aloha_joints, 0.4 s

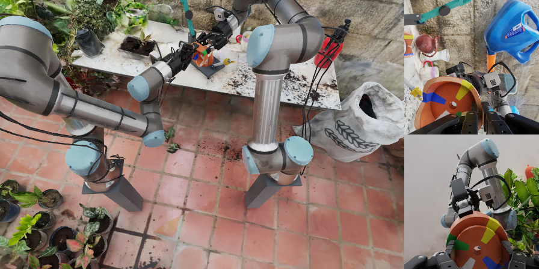R joints 95 -59 68 -18 -43 25, 413 -47 309, -73 67 -11, 67 68 -31, 64. L joints 10 -88 136 -223 -51 90, 382 -23 350, 75 -66 -6, 1 -8 100, 9. Camera -355 -7 947, 49 -4 -87, -4 -100 2
[0.178, -1.543, 2.370, -3.889, -0.894, 1.572, 0.10, 1.656, -1.034, 1.183, -0.313, -0.755, 0.436, 0.73]

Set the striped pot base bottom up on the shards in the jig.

[0.178, -1.543, 2.371, -3.889, -0.894, 1.572, 0.00, 1.656, -1.037, 1.189, -0.315, -0.754, 0.436, 0.27]
